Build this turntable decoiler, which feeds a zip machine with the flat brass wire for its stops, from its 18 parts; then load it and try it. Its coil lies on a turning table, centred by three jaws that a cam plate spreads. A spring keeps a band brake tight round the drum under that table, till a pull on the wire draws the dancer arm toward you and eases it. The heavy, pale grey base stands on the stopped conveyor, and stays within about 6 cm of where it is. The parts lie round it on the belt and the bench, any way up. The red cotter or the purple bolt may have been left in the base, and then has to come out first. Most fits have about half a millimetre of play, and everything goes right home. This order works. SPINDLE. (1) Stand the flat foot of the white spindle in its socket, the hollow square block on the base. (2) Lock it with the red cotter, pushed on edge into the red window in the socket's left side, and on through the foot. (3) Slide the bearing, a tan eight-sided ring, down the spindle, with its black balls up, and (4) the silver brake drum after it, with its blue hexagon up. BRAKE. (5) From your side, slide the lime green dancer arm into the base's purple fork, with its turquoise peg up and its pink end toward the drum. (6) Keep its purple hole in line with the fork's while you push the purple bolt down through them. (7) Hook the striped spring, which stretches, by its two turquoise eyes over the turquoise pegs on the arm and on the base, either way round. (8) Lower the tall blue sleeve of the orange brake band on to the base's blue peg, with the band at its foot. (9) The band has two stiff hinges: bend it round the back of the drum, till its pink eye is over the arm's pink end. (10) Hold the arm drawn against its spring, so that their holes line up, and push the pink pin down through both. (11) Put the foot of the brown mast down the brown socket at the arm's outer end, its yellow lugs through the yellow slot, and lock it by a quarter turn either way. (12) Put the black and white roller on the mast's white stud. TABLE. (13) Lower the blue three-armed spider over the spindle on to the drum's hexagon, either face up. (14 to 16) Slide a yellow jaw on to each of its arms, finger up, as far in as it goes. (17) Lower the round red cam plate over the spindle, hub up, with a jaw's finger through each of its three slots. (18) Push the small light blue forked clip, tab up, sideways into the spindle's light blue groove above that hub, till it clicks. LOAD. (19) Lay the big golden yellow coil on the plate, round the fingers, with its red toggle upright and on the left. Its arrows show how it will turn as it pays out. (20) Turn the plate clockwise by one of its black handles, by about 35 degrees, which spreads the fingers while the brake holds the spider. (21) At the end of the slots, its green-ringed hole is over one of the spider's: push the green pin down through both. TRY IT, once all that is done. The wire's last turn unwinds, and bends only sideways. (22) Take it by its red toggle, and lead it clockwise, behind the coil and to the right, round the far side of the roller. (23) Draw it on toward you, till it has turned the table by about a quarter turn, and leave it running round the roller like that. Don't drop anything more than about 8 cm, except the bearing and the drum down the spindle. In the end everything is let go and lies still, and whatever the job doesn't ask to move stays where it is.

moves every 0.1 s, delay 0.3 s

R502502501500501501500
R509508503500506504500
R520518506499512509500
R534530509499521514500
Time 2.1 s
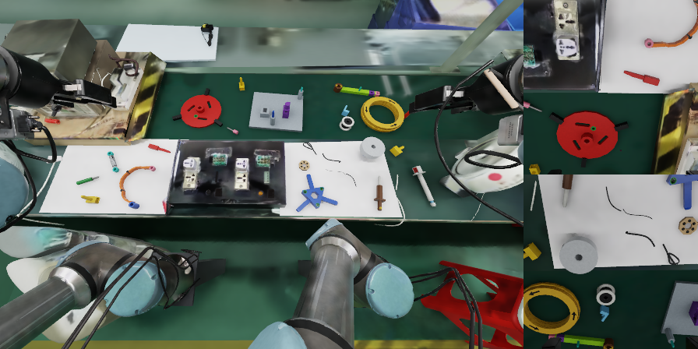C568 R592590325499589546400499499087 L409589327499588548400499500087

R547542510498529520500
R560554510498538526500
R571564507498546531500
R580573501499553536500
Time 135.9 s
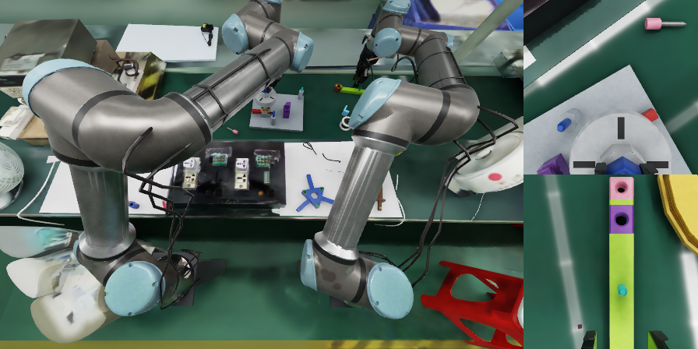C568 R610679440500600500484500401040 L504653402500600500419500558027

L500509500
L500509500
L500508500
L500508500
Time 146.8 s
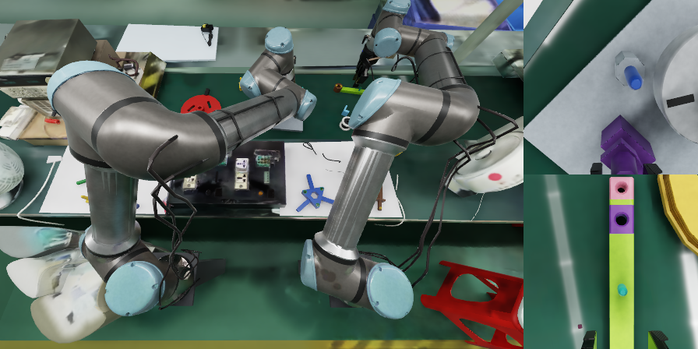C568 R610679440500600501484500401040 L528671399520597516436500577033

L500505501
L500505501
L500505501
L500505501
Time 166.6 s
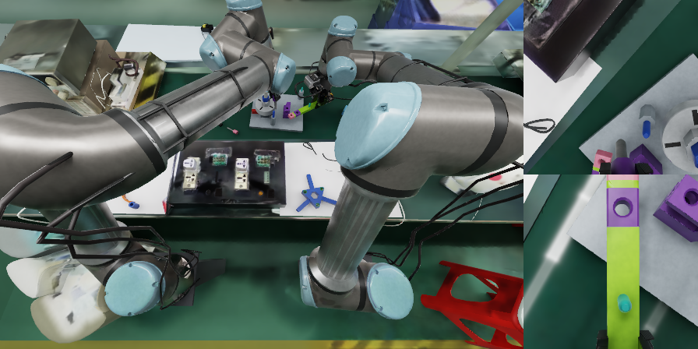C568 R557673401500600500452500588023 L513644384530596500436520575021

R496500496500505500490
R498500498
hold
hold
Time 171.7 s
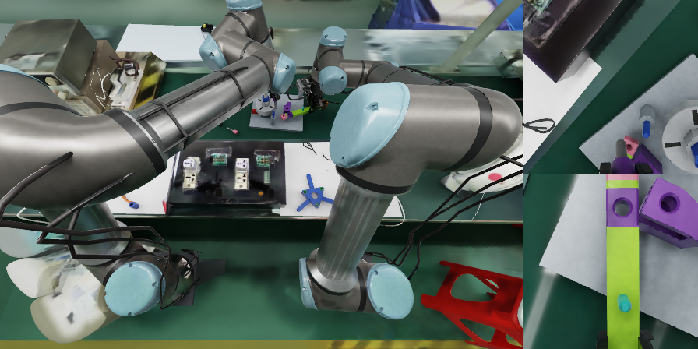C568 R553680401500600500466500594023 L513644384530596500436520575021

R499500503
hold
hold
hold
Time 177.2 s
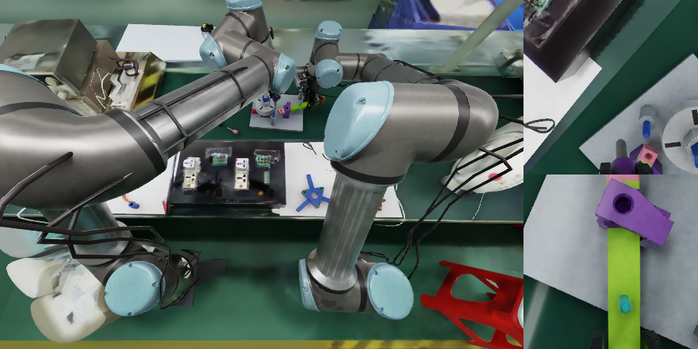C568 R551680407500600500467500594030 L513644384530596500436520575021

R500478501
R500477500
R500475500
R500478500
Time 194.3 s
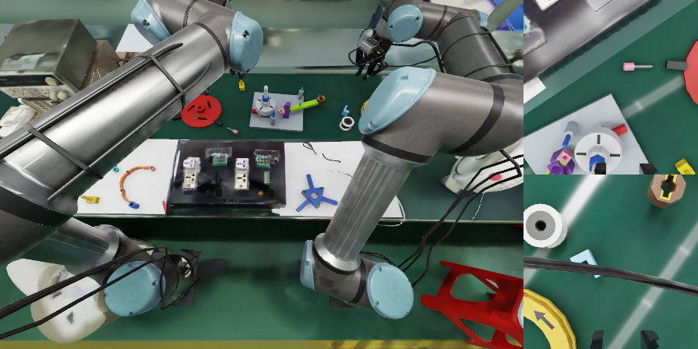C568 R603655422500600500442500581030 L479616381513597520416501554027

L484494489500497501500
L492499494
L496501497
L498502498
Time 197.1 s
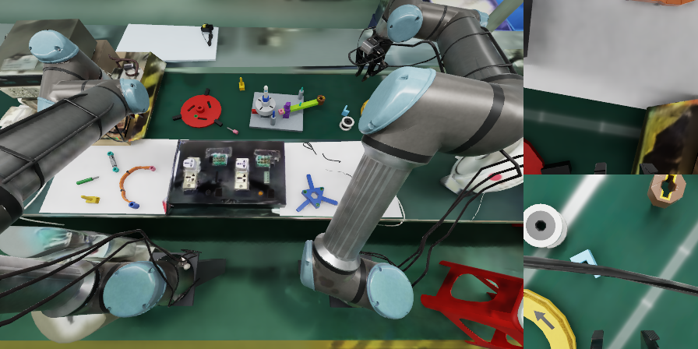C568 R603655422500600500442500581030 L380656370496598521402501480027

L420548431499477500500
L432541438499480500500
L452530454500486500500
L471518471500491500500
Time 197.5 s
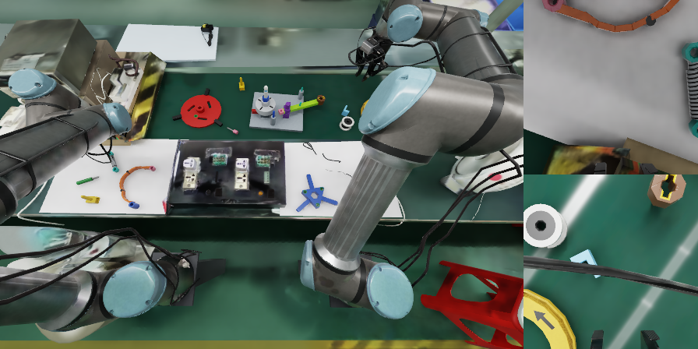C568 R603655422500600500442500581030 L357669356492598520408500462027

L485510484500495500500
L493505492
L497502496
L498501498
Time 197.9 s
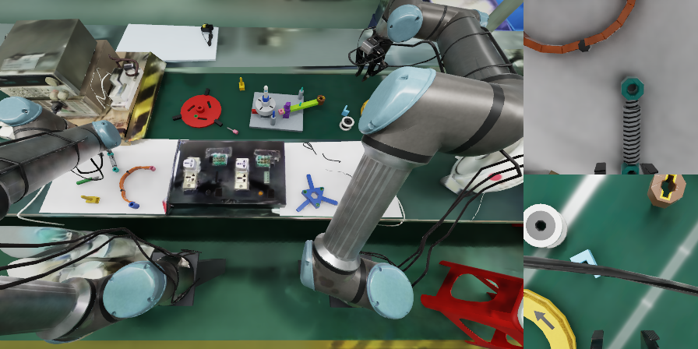C568 R603655422500600500442500581030 L344676344490598518414500450027

hold
hold
hold
hold
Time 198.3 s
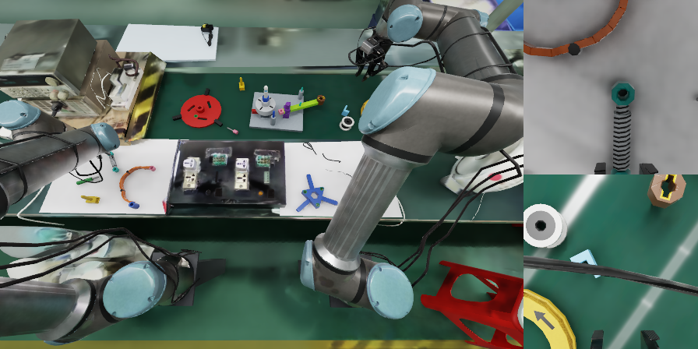C568 R603655422500600500442500581030 L343677342490598518414500448027

hold
L501505501
L501509501
L500513501
L500515501
L500516500
L500515500
L500514500
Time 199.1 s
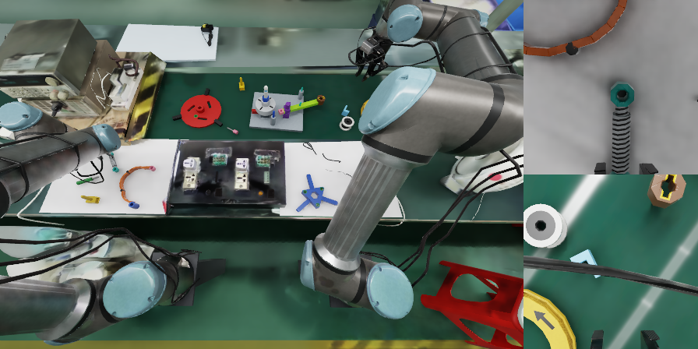C568 R603655422500600500442500581030 L343679342490598518415500448027

L500512500
L500511500
L500510501
L500509501
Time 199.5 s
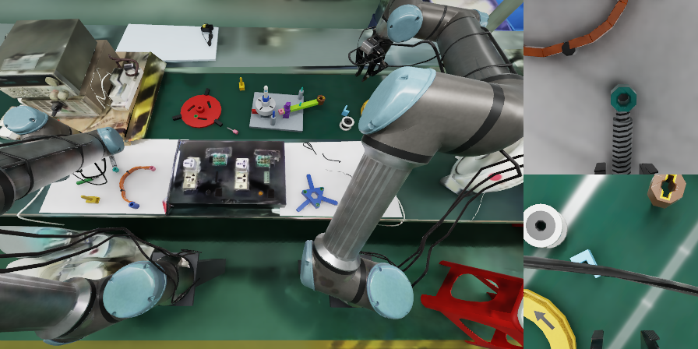C568 R603655422500600500442500581030 L343683343490598518415500448027

L500508501
L500508501
L500507501
L500506501
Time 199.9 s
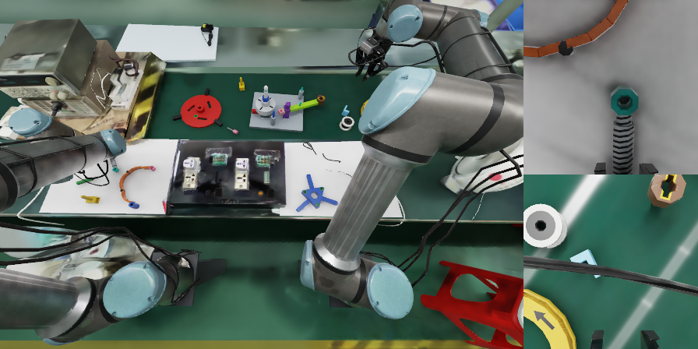C568 R603655422500600500442500581030 L343685343490598518414500448027

L500505501
L500505500
L500505500
L500505500
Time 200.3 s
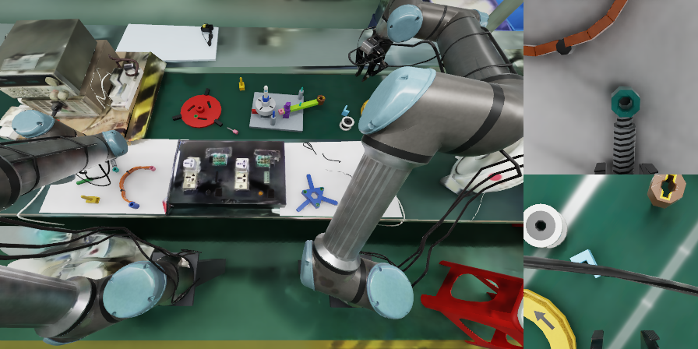C568 R603655422500600500442500581030 L342687343490598518414500448027

L500505500
L500504501
L500504501
L500504501
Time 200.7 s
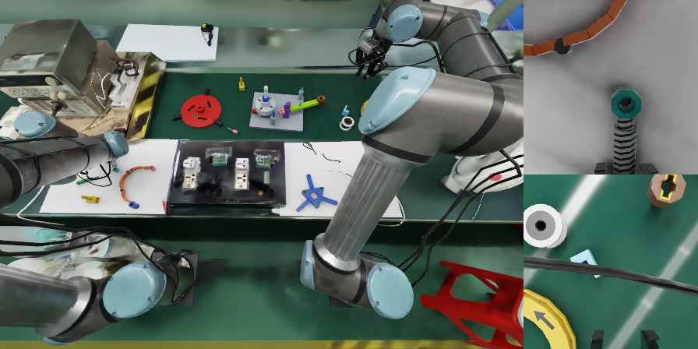C568 R603655422500600500442500581030 L342688343490598518414500448027

L499504501
L499504501
L499503501
L500502500500500500472
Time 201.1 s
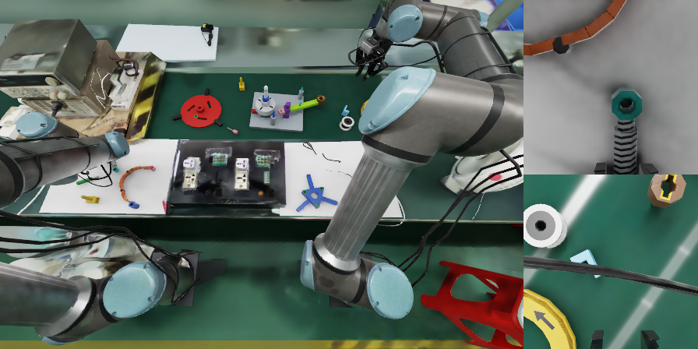C568 R603655422500600500442500581030 L342689343490598518414500448027

L500501500500500500472
L500501500500500500472
hold
L500500500500500500480
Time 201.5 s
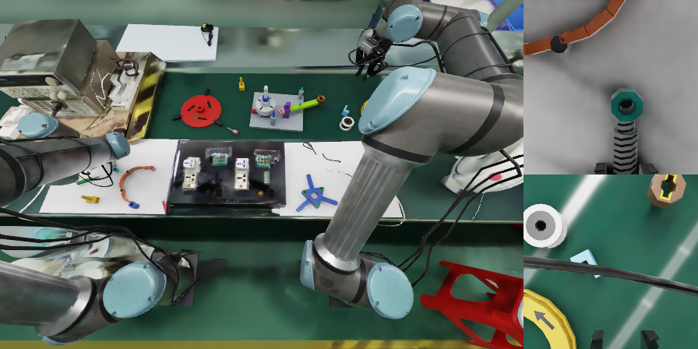C568 R603655422500600500442500581030 L342690343490598517414500448027

L500500500500500500484
L500500500500500500484
L500500500500500500484
hold
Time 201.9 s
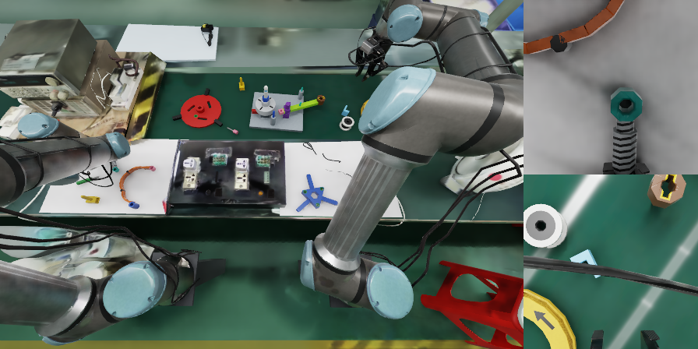C568 R603655422500600500442500581030 L342690343490598518414500448016

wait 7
L500494500
L500488500
L500483500
L500477501
L500475502
L500479501
L500478502
L499478501
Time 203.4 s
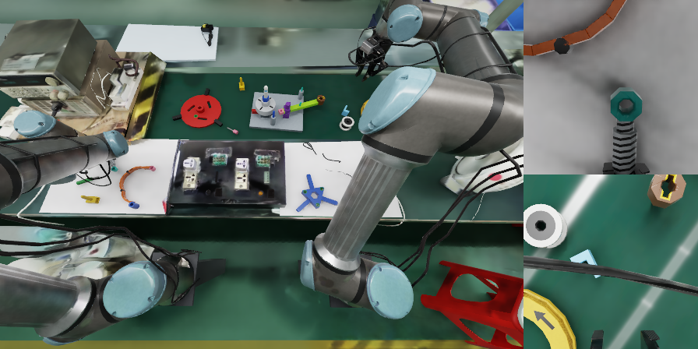C568 R603655422500600500442500581030 L342687343490598517414500448016

L499476502
L499475502
L500474502
L500474501
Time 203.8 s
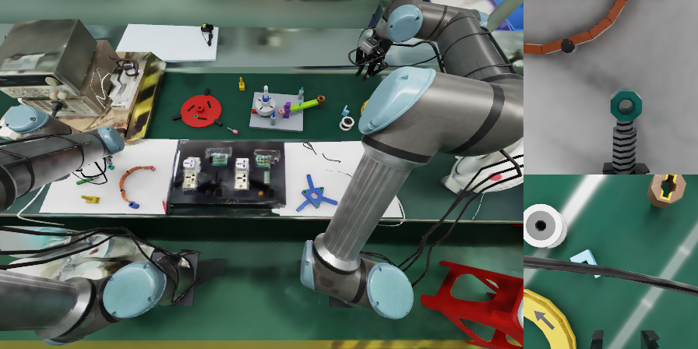C568 R603655422500600500442500581030 L342682343490598517414500448016

L500474501
L500480501
L500485501
L499491501
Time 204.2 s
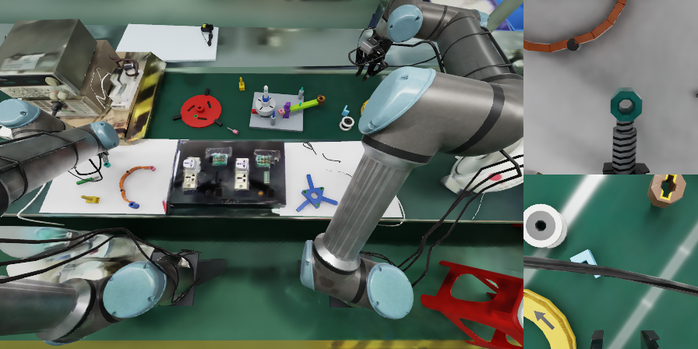C568 R603655422500600500442500581030 L342677343490598517414500448016

L499494502
L499496502
L500497502
L500497501
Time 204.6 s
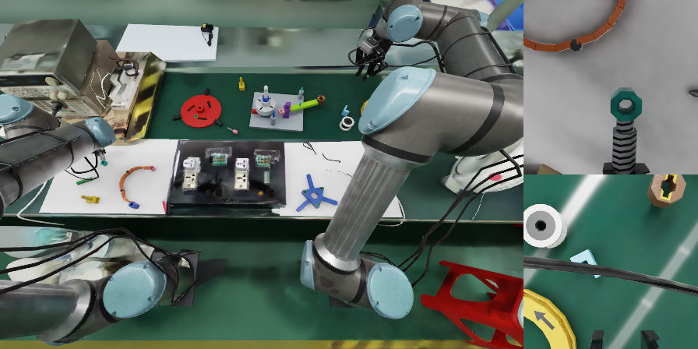C568 R603655422500600500442500581030 L342673343490598517414500448016

L500498501
hold
hold
hold
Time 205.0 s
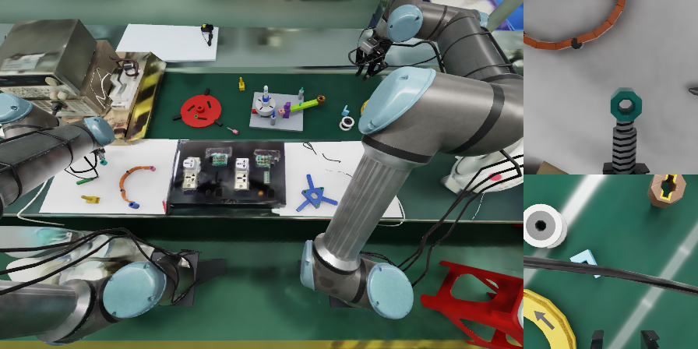C568 R603655422500600500442500581030 L342673343490598517414500448016

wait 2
L507492509500502500490
L526469530500507500490
L554436555500514500490
L585402574500520500490
L575414562500517500490
L591399559500519500490
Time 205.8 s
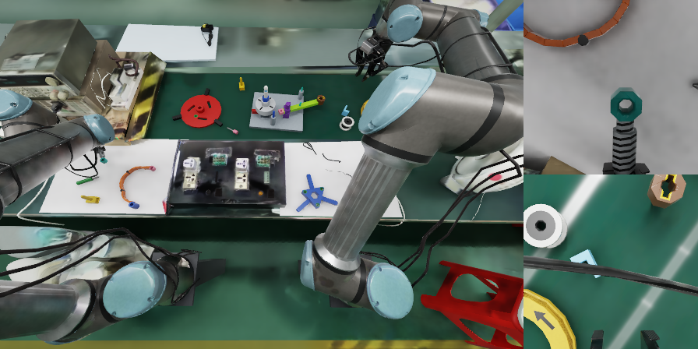C568 R603655422500600500442500581030 L344670346490598518413500450016

L568425539500514500490
L574420533500515500490
L564431523499512500490
L548448515499509500490
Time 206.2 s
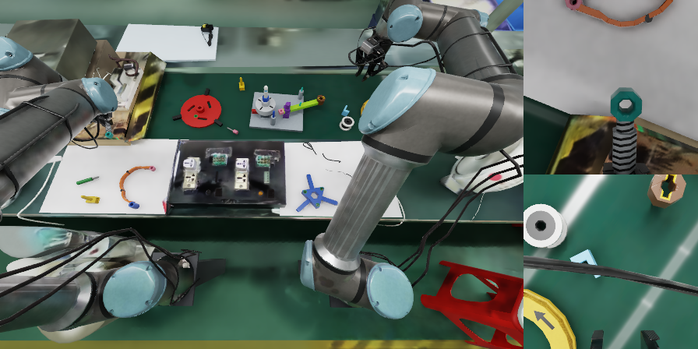C568 R603655422500600500442500581030 L363649363493598519407500464016

L532466508500506500490
L517481504500503500490
L508491502
L504496501
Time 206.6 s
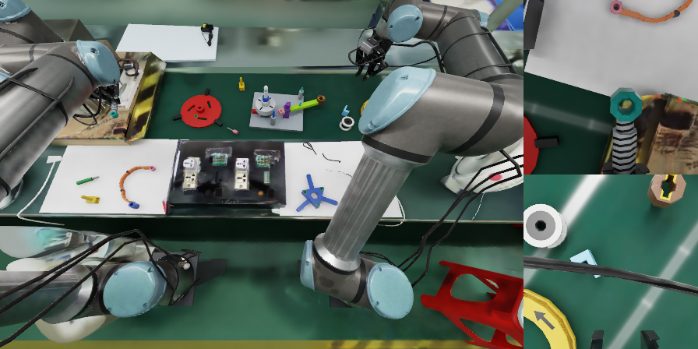C568 R603655422500600500442500581030 L378632369495598519404500473016

L502498500
hold
hold
hold
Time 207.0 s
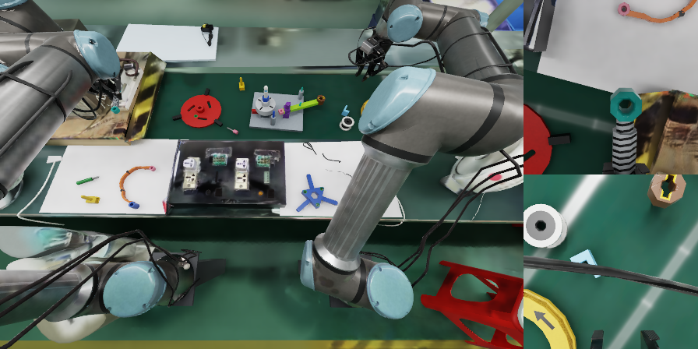C568 R603655422500600500442500581030 L381629370495598520403500475016

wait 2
L504501506
L520502524500502500490
L546503551500505500490
L580507580499508500490
L573507571499507500490
L604513588499510500490
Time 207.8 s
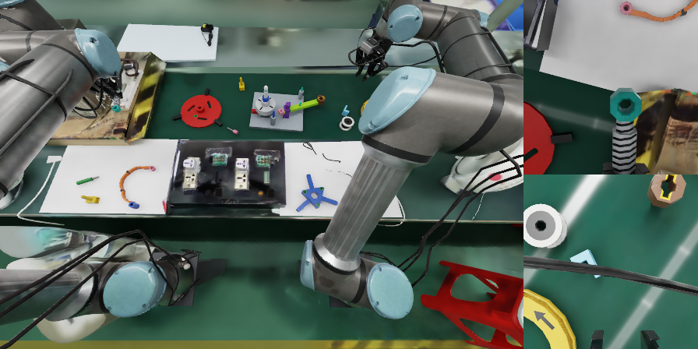C568 R603655422500600500442500581030 L383628372495598520403500476016

L582512566500507500490
L619520581500510500490
L595517561500507500490
L638527573500510500490
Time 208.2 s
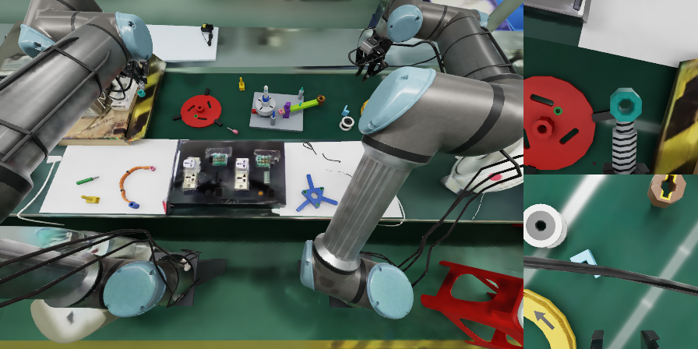C568 R603655422500600500442500581030 L401630390497598520402500482016

L610523554499508500490
L654535560499511500490
L622529543499508500490
L664542543500511500490
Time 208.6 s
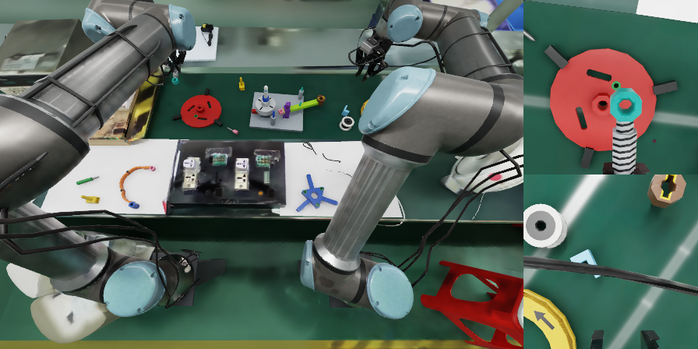C568 R603655422500600500442500581030 L427634408498598520401500489016

L628534530500508500490
L596527520500506500490
L629538515500508500490
L600531509500506500490
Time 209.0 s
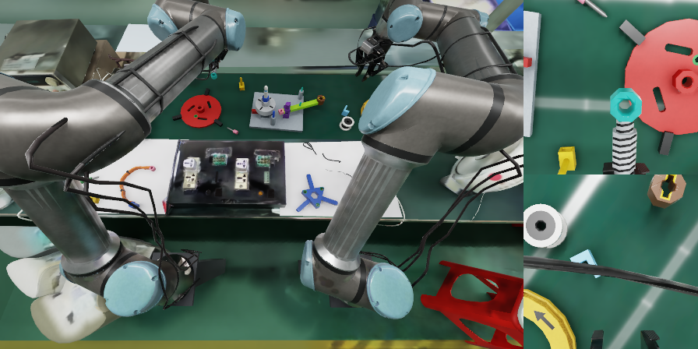C568 R603655422500600500442500581030 L460641420500598520400500497016

L644545503500509500490
L613537499500507500490
L640547490500509500490
L606537490500507501490
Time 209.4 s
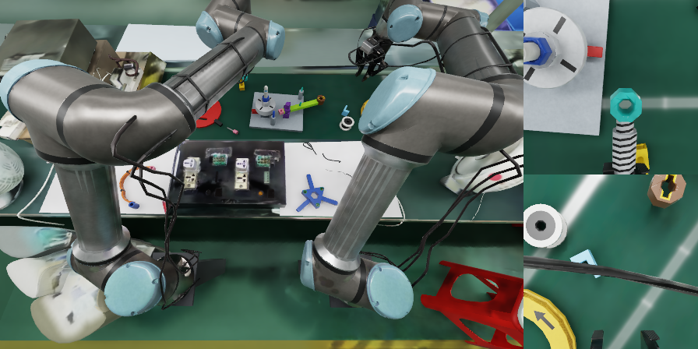C568 R603655422500600500442500581030 L488648425501598520400500503016

L619543482500507501490
L614543477500507501490
L598539478500506500490
L571529482500504500490
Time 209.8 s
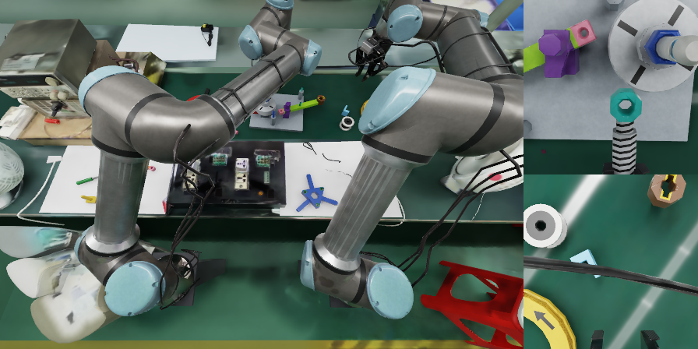C568 R603655422500600500442500581030 L518658424502598520400500510016

L543520488
L523512493
L511507496
L505505498
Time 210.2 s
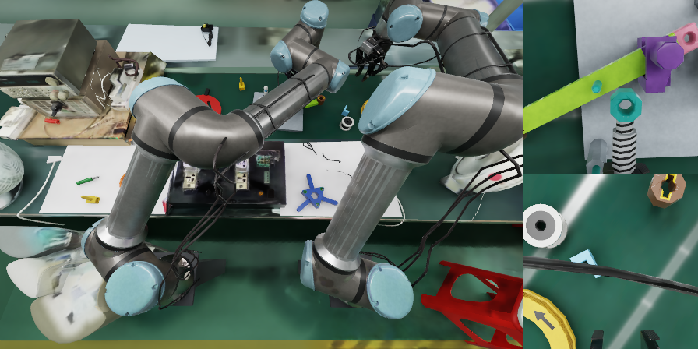C568 R603655422500600500442500581030 L542666420503598520401500515016

L503504499
L501503500
hold
hold
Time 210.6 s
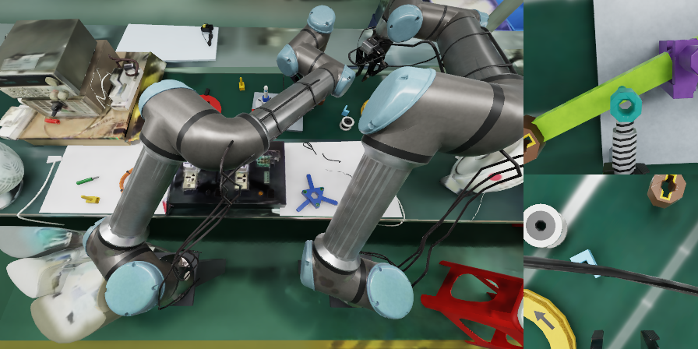C568 R603655422500600500442500581030 L546668419503598520401500515016

hold
hold
hold
L499500500
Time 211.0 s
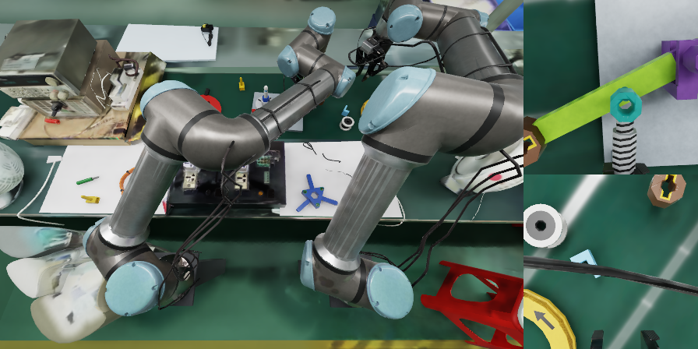C568 R603655422500600500442500581030 L546669419503598520401500515016

L499502500
L499503500
L499503500
L500504500
L500504500
L500504500
L500505500500501500490
L500505500
L500505500
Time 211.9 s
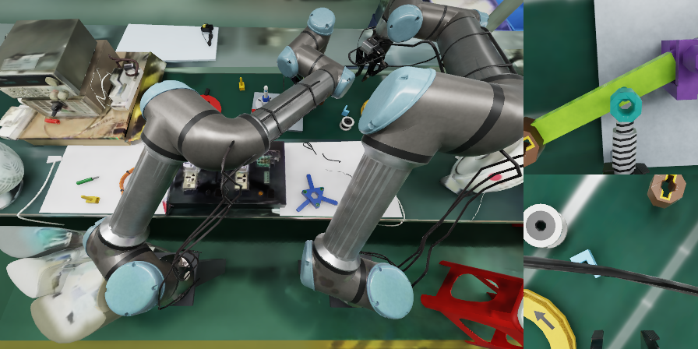C568 R603655422500600500442500581030 L546669419503598520401500515016

L499506500
L499506499
L499505499
L500504499
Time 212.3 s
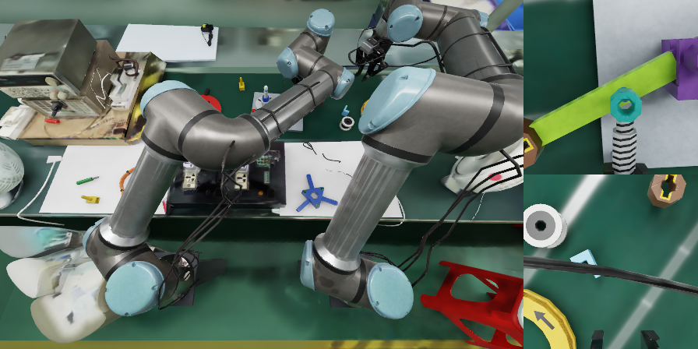C568 R603655422500600500442500581030 L546670419503598521401500516016

L500503500
hold
hold
L500504500
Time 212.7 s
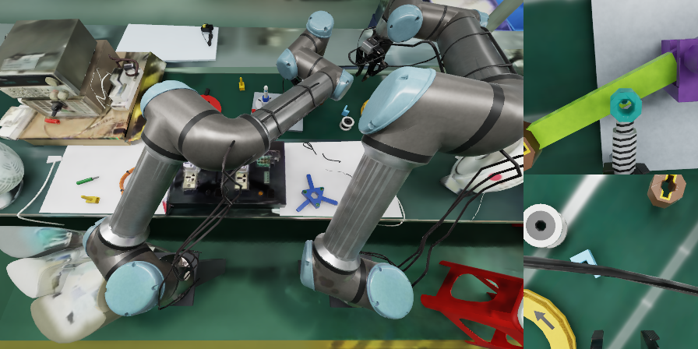C568 R603655422500600500442500581030 L546671419503598520401500516016

L500506500
L500505500
L500505501
L500503500
L501503499
